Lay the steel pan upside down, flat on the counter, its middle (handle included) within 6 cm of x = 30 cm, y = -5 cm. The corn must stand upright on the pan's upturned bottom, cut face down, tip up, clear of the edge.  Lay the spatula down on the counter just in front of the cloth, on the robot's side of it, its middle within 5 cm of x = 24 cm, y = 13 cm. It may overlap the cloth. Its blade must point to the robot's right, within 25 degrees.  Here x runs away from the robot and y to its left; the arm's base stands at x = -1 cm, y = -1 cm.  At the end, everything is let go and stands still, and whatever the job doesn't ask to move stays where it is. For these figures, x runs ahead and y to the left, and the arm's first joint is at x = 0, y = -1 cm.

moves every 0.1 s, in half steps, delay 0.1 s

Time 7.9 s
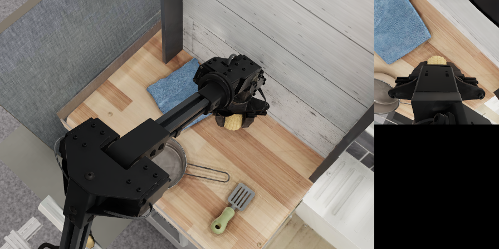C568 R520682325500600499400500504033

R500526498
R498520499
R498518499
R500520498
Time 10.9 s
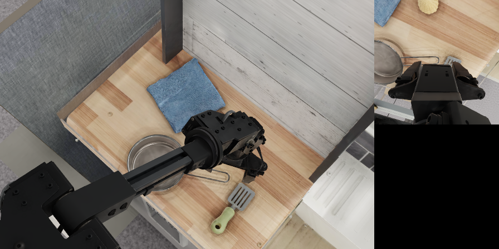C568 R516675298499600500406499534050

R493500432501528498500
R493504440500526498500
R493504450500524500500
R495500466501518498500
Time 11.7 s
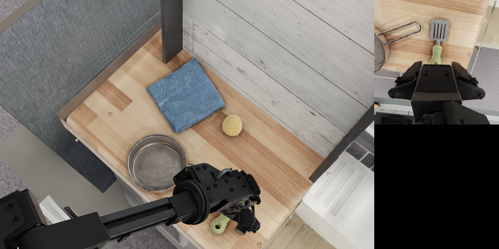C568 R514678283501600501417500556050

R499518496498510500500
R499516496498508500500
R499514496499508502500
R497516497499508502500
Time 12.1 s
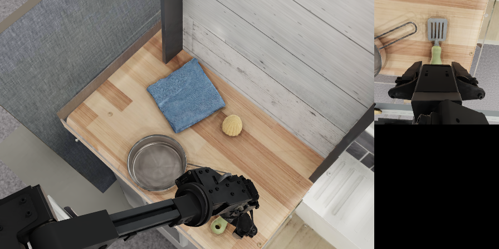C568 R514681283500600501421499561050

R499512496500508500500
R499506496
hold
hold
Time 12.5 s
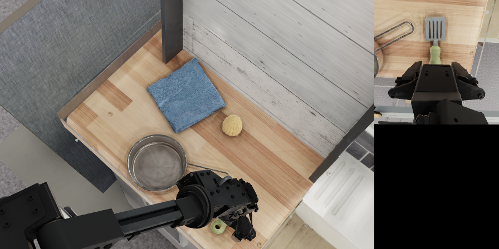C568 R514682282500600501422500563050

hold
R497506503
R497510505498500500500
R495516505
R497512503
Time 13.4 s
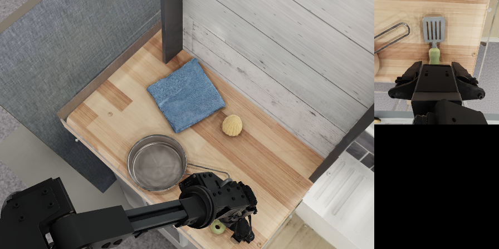C568 R514686282500600500424500564050

R497510503
R497512503
R495516503
R497510503
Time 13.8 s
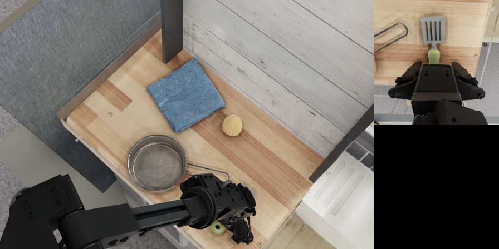C568 R514688282500600500424500565050

R497510503
R497514505
R497516503
R500500500500500500500
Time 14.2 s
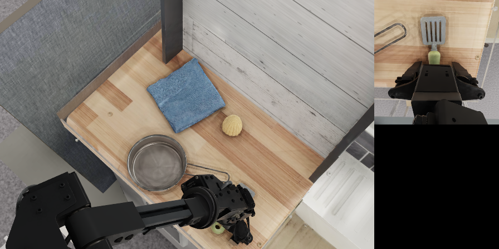C568 R514690282500600500424500565050

R500500500
R498500500
R498498500
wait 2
R501490504500496500494
R504480507500492498494
R506484507501494498488
R503492503500496500488
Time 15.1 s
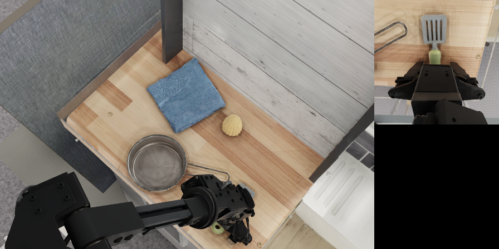C568 R514689282499600500424500565041

R501494504500496500488
R500496502500496500488
R500496502500496500488
R500496502500498498488
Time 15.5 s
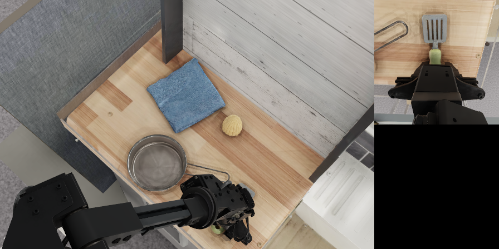C568 R514689282499600500423499564025

R500496502500498498488
R500496502500498500488
R500498502500500500494
R502500501500500498494
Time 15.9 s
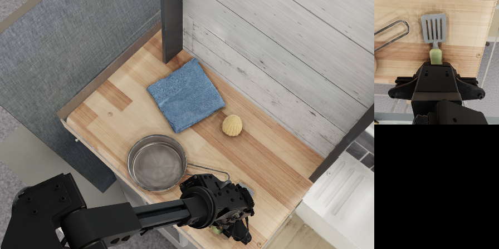C568 R513689282498600500423499564021

R503464497500502498494
R502426493500504500504
R507442496
R508478498500502494500
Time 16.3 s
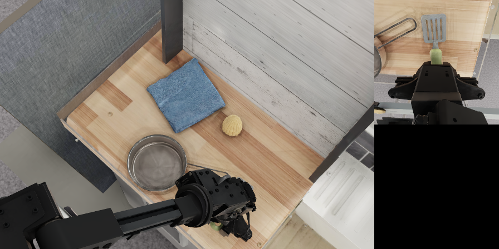C568 R513681283498600500422498563021

R503500495
R503502495
R501502496
R501502496
hold
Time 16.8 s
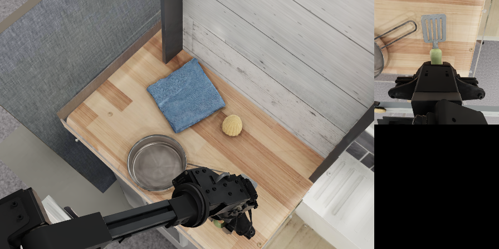C568 R514679283500600501423500563021

hold
hold
R484494510499516502500
R469488523499532502500
R456492536499534502500
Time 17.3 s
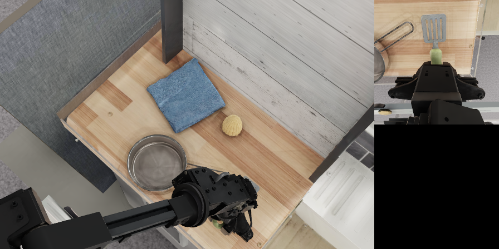C568 R512678284499600499434500575021

R452492547500530500500
R451496550500530500500
R448498546500530500500
R449498550500530500500
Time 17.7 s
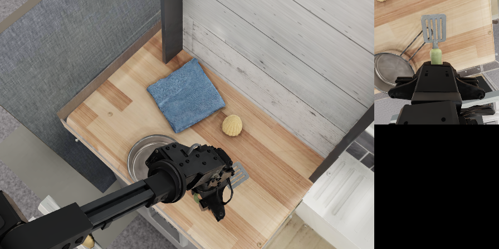C568 R505677292500600500454500589021

R452496554501530498500
R449500552500530500500
R446504549498530500500
R446504549498530500500
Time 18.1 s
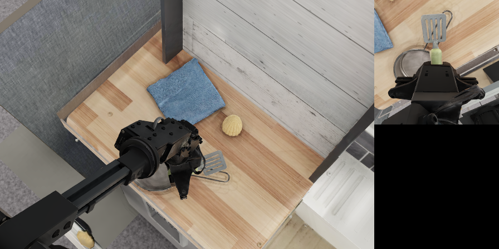C568 R494677302500600500483500599021

R447502551500530500500
R446500549500530500500
R446500549498530500500
R446502549498532500500
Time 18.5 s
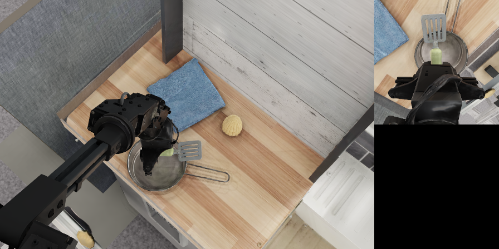C568 R484677312500600500511500599021

R448502548500532500500
R448502546500530500500
R448502546498530500500
R448502546498532500500
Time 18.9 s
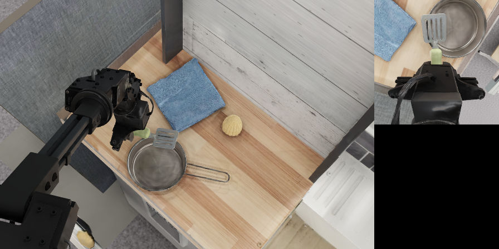C568 R475677321500600500537500593021

R446504547500532500500
R451514543500532500500
R458524538500528500500
R472522522500516500500
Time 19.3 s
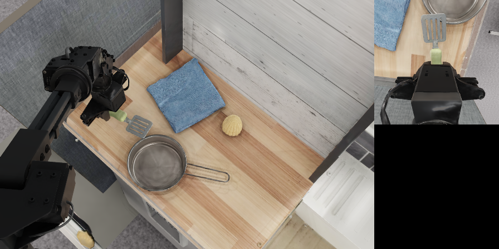C568 R467678329500600500558500581021

R487526505498508500500
R496528499500508500500
R499532494498506500500
R500528494498504500500
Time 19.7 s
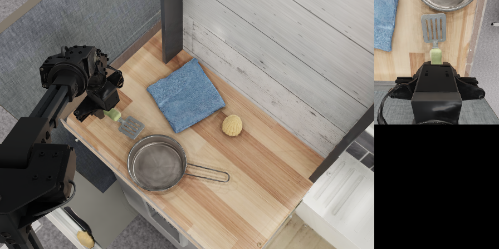C568 R465683331500600501565499576021

R499524494498504500500
R499516496
R499514496
R497516497
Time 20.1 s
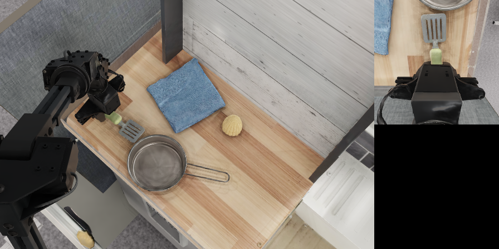C568 R465685331500600501566499575021

R497518497498502500500
R499520496
R497514497
R497510497498500500524
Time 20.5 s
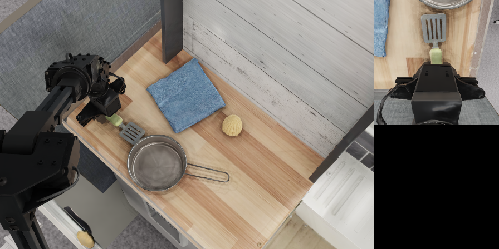C568 R465688331500600500567500574021

R498504499500500500524
R498504499500500500515
R498504499
R498504499
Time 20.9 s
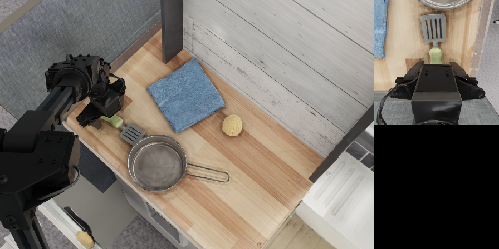C568 R465688331500600500567500574044

R499504496
hold
hold
hold
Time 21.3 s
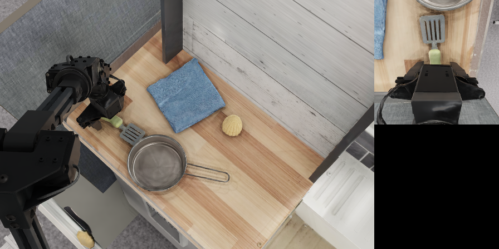C568 R465689330500600500567500574044

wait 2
R499478504
R496456509502498500500
R500432506504498501500
R503414505505498503500
R526434489509492512500
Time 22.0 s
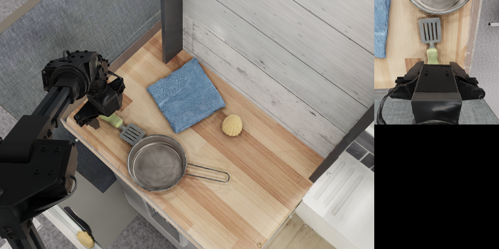C568 R465680329500600497567502574044

R546464472513486519500
R552482470513496517500
R553490466511496518500
R555494463510490522500
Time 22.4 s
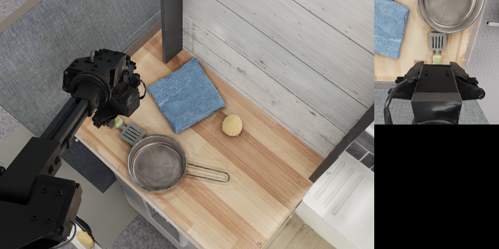C568 R474675324487599505557503582044

R555494465509494518500
R558496469511494518500
R559496466512490522500
R555496472509494520500
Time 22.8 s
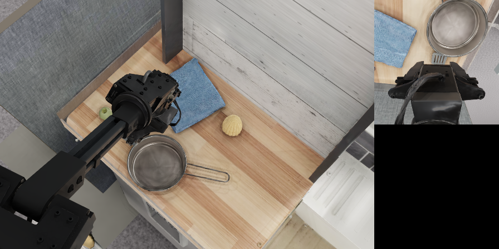C568 R486674318475596511549503587044

R557496471509494520500
R558498467510490524500
R557498471509494520500
R557498471511494518500
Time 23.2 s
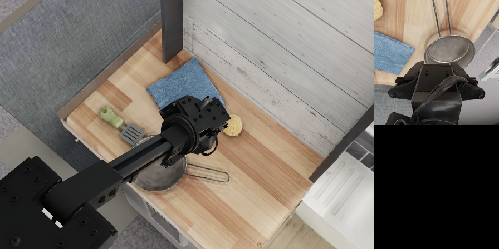C568 R496675310460591512542506591044

R554496470511490520500
R555496472511494520500
R533498485507500513500
R526500489507498511500
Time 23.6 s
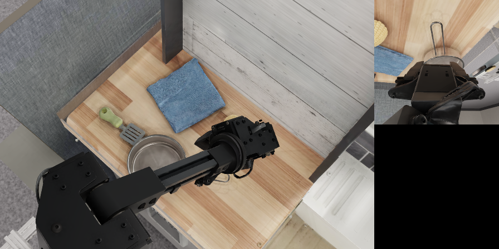C568 R504675305450586514536506593044

R526496489509492512500
R528498489510494514500
R524500490509496512500
R519500493506496509500
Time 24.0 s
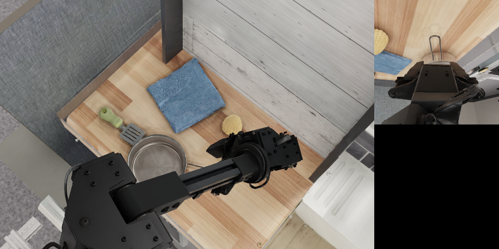C568 R509675302442580515530504595044

R517498496506498507500
R512502497509494512500
R508508498512490515500
R506510500511490518500
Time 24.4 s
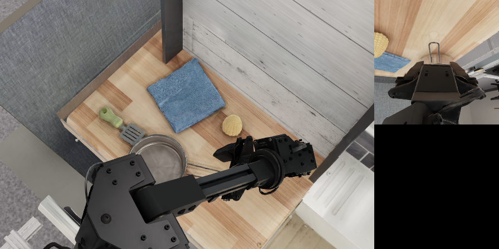C568 R511676301436575515525503597044

R505506503510494514500
R505502503508498506500
R502498501
R503496503
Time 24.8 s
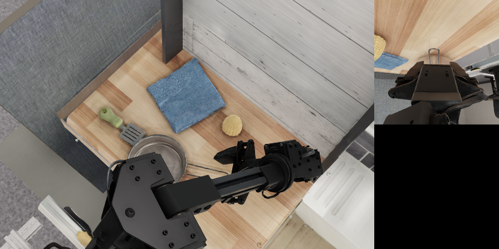C568 R512678301432571514522502597044

R503496503
R503494503
R503494503
R501496504
hold
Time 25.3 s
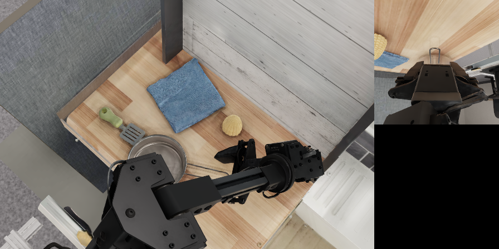C568 R512677301431571516522500597044

hold
hold
R499512502500500502495
R494520501499500502495
R494524501498500500495
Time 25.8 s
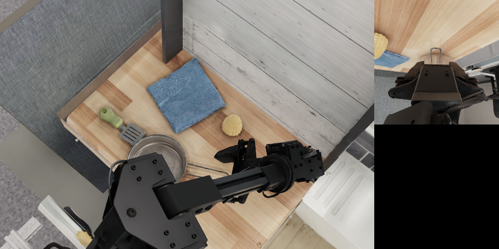C568 R512678301430570516522500598040

R495518503
R497518503498500500495
R497518503498498500495
R497520503500498500495
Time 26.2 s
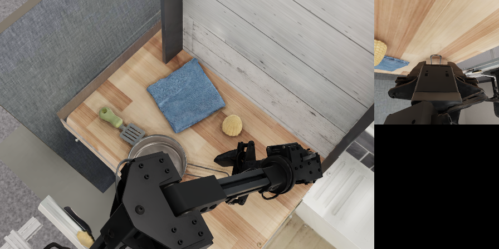C568 R512681301430570516523501597035

R499520502
R497516503
R496510501498500500495
R497504503500500500495
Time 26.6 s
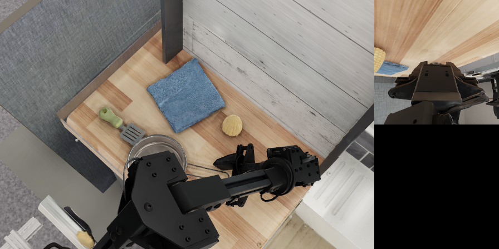C568 R512683301430570516522500597031

R499504502500500500495
R499504502500500498495
R496504501500500498495
R496502501500500500495
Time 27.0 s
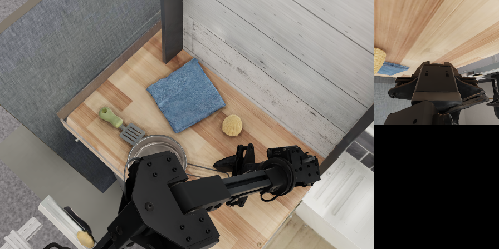C568 R512684301430570516523500597025

R498500500500500500495
R498500500500500500495
R498500500500500500495
R499500502500500500495
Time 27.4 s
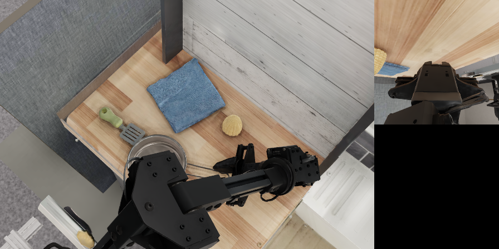C568 R512684301431570516523500597019

R500500500500500500495
R500500500500500500495
R500500500500500500508
hold
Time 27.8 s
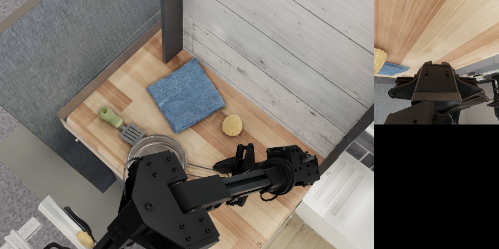C568 R512684302431570516523500597019

hold
hold
R503470497494500483500
R505440495490500468500
R507430494489496457500
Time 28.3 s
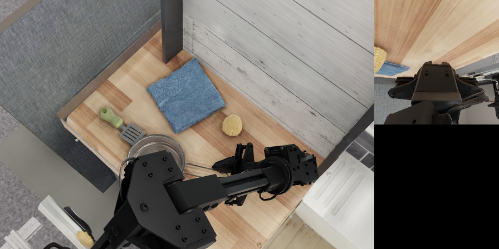C568 R512680301437576514523501597019

R509432494491496457500
R510444491492496459500
R512450491492496461500
R516454492492496461500
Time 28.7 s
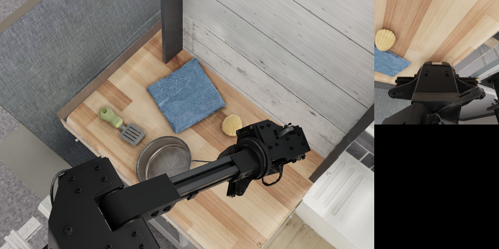C568 R514670300458590509521500598019

R518456491492496461500
R521456493492496459500
R523458494492494459500
R526462497494494460500
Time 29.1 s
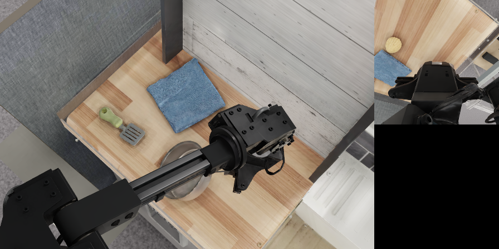C568 R518661299487599501517501598019

R526466497494494460500
R529468499494494460500
R529470501494494460500
R532474502496494460500
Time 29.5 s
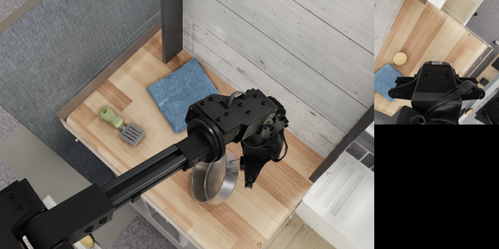C568 R524656299515599497514501599019

R530476505496494460500
R531480507496494460500
R529484507496492462500
R524488506496492462500
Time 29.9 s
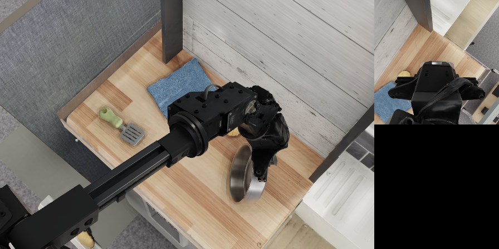C568 R531653300541591496509501600019

R523492509496492460500
R517496508498492461500
R510500508498492461500
R495506503498492461500
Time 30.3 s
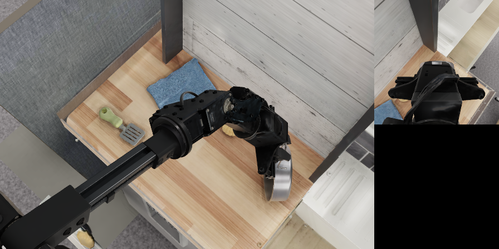C568 R534653302565576496505500600019

R483512504499492463500
R457520503497494482500
R438528501
R444524498498500500500
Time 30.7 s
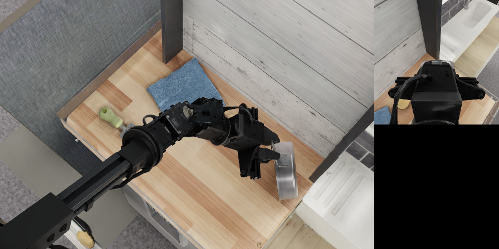C568 R529655302576565500502499600019

R446530499497500503500
R444536498497500505500
R452532498
R457538501497498505500
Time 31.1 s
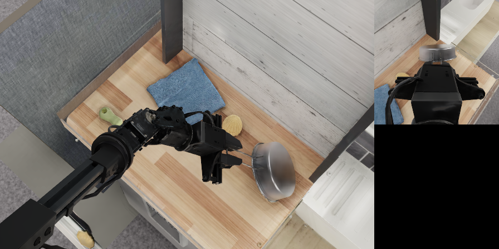C568 R516663302573568499502499600019

R457548503498498509500
R459550502496498509500
R467556500497498511500
R471556501497498511500
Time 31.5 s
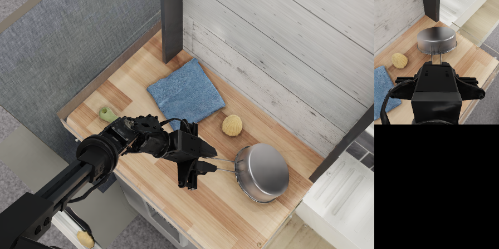C568 R509670303570572499502499600019

R477552500496498509500
R485532500497498505500
R493526498498500507500
R498526499500502506500
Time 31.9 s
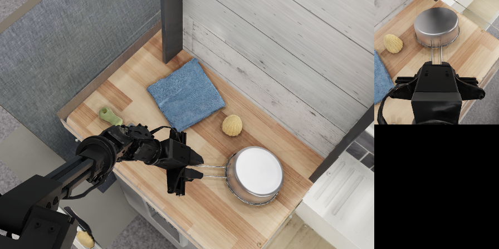C568 R505679303564576499502500600019

R499528496500502506500
R499524496
R501514496
R501512498497500503500
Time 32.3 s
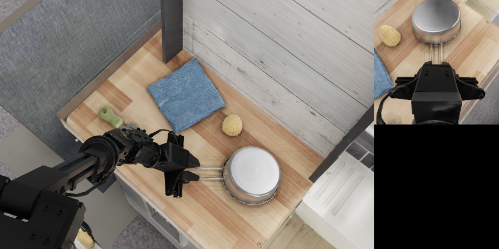C568 R504683303562579499502500600018

R501514498
R501518498499500504500
R502518500
R503514497499500502500
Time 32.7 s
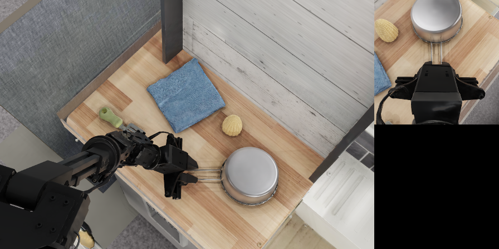C568 R503686303560580499502500600018

R503508497499500502516
R504502499500502500516
R505502497498502499510
R505502497
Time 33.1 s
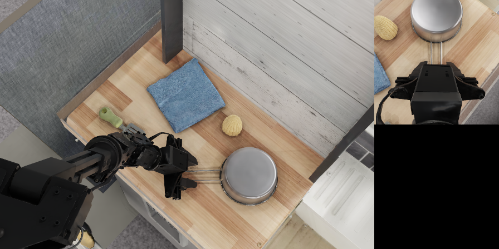C568 R503687303559581499501500600033

R503500497
R504498499
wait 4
R503480503502500500500
R504460507504500499500
